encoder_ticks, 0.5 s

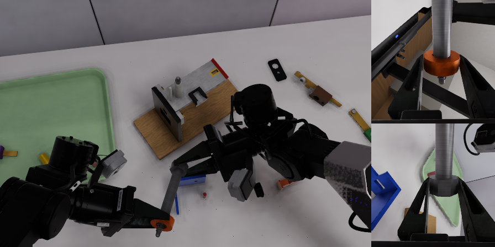R joints 32 117 -66 -17 62 -95, 291 22 124, -18 97 -18, 45 25 86, 30. L joints -25 95 -64 35 -62 -39, 183 79 169, -25 -87 -42, 12 -45 88, 38. Camera 71 47 912, 36 -5 -93, -14 -99 0
2414,3384,1301,1855,2757,969,30,1767,3133,1321,2442,1337,1600,38

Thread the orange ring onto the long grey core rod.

2414,3384,1300,1853,2758,967,0,1774,3222,1239,2457,1333,1628,34
